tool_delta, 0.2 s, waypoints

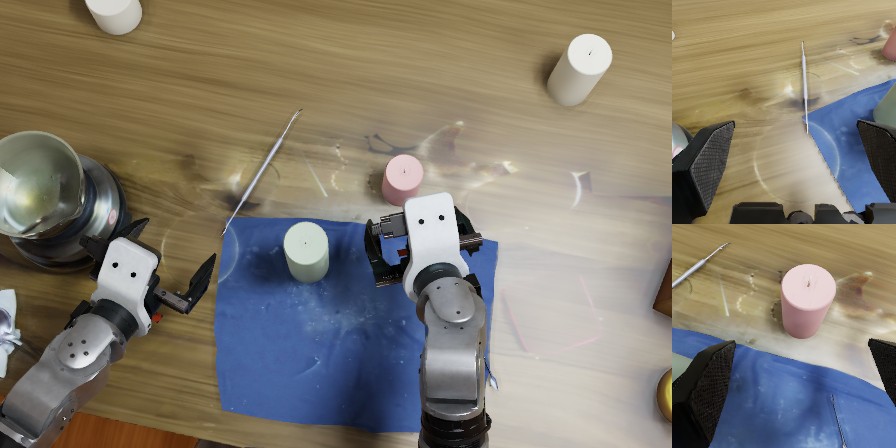R 80 886 226, -17 62 76, 98 2 20, 82. L -172 884 200, 42 45 79, 88 0 -47, 81. Camera 973, 0 97 24, 100 0 0

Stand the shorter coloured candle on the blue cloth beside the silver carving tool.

R504504507498500499501 L500500500500500500501
